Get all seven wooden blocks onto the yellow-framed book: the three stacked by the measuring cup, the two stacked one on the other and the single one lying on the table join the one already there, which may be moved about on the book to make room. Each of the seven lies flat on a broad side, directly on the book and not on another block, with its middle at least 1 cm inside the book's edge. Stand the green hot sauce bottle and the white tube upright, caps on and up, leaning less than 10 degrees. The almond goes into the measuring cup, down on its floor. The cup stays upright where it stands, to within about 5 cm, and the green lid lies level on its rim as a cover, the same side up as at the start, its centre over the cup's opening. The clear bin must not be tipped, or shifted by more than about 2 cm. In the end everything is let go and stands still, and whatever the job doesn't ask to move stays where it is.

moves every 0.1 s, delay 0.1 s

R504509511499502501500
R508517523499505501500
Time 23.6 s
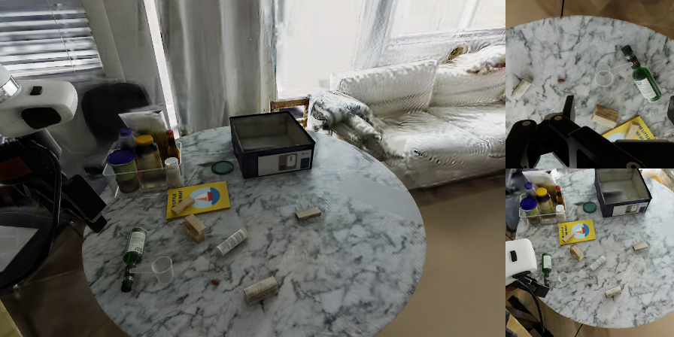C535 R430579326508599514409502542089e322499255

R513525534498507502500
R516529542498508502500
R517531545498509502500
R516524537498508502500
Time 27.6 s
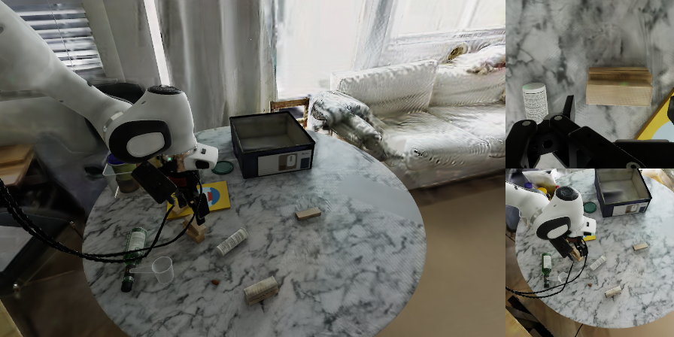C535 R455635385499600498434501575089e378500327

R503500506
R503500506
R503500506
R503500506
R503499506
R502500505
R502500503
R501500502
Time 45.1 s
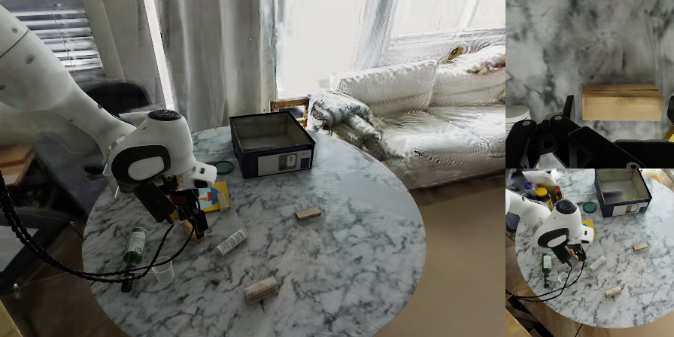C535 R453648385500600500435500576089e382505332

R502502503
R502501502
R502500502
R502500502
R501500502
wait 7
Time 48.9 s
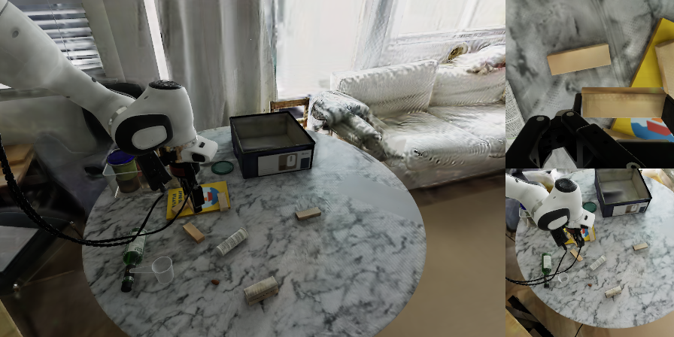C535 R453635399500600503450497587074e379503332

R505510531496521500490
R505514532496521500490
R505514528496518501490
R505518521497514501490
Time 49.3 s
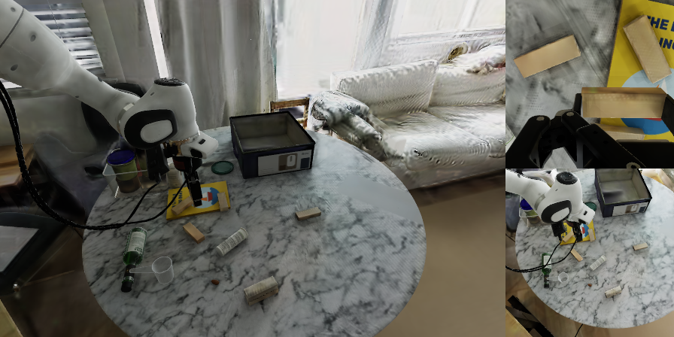C535 R453638409500600503469498595074e380508338

R505520514497511501490
R505521508497509500490
R505517506497507500490
R504514505498505500490
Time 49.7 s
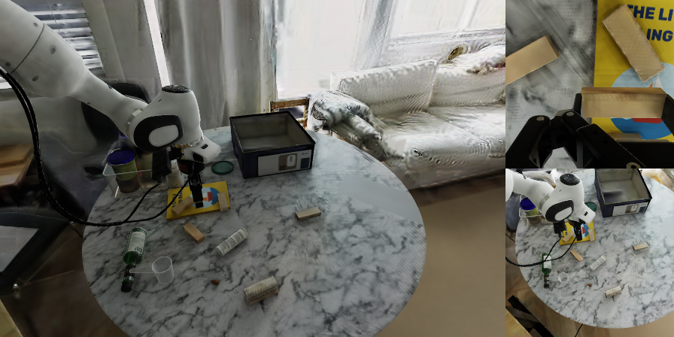C535 R454644412499600502475498597074e381512343

R504511505498504499490
R503509504499504499490
R503508503499504499490
R503508503499504499490
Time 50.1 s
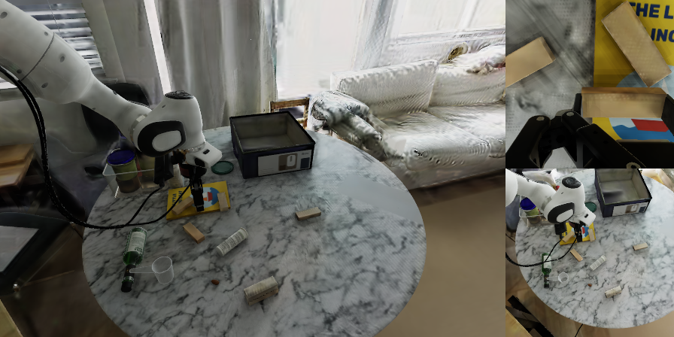C535 R454648412499600500476499597074e382515345

R504509504499503499490
R504507504500503498490
R504505505500503498490
R503502504500503499490
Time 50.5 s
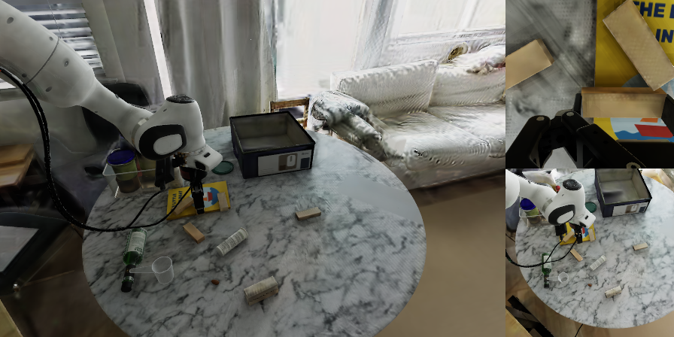C535 R454650412499600500476500597074e383516346

R502500504500503499490
R502500504500503499490
R502500504500503499490
R502500504500503499490
R502500504500503499490
R502500504
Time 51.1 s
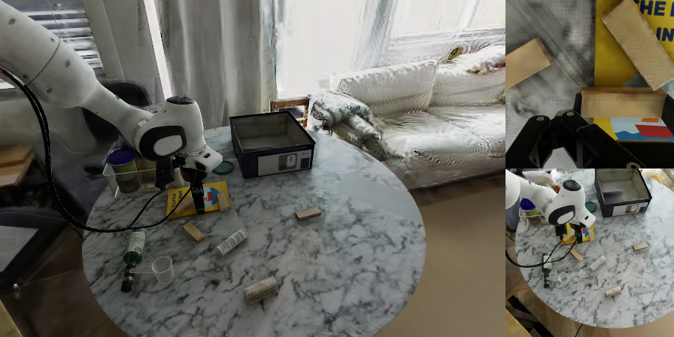C535 R454650412499600500477500597074e383517346

R502500503
hold
hold
hold
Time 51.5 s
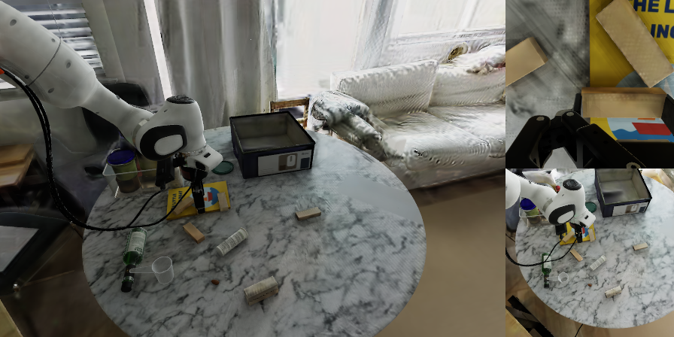C535 R454650413499600501479499598074e383517347

hold
hold
hold
R501500499499500499514
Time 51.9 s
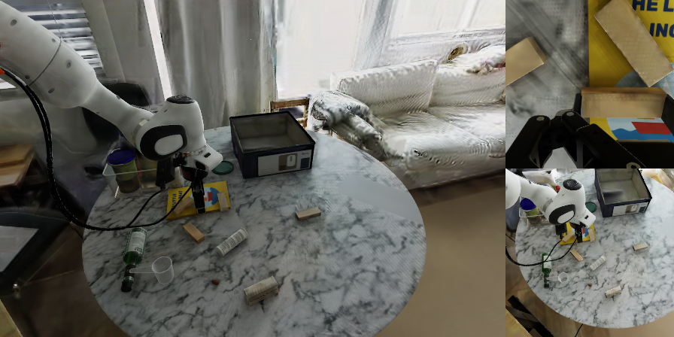C535 R455650413499600501479499598074e383517347

R501500498499500499514
R501500498499500499514
R501500498499500500508
R501499498
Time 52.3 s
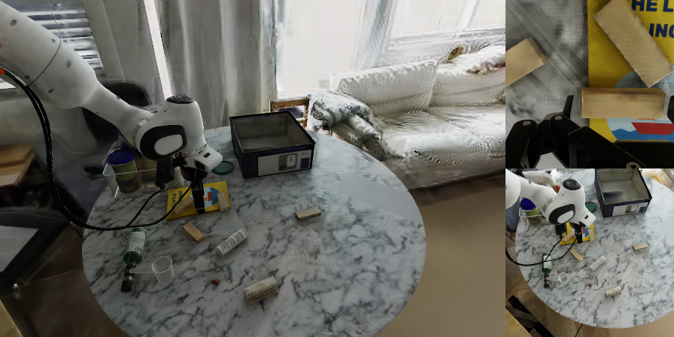C535 R454651413499600500479500598088e383517347

R501499498
R501499498
R501499498
R501499498
R500499498
R500500498
R499500498
hold
R499490498
R499479498
R499463490499495500500
R496449481499491501500
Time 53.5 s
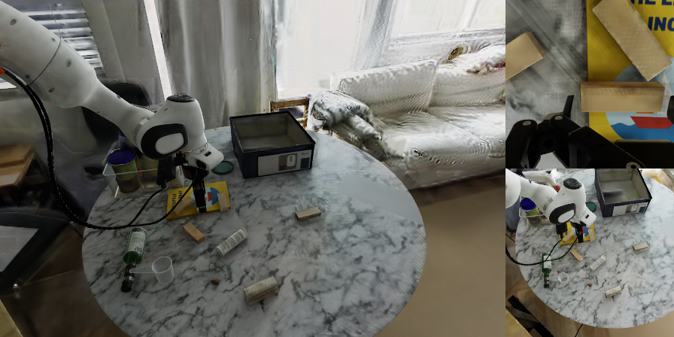C535 R456648414501600501479500598088e382516346

R494450466499484501500
R490457453499479502500
R488471454499481502500
R487482449499479503500
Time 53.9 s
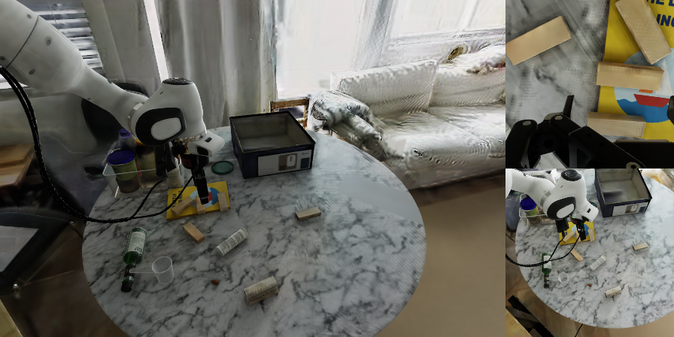C535 R458636407502600500466500594088e380509340

R487488447499476502500
R488491456500480502500
R489496460501481501500
R490500466501482500500
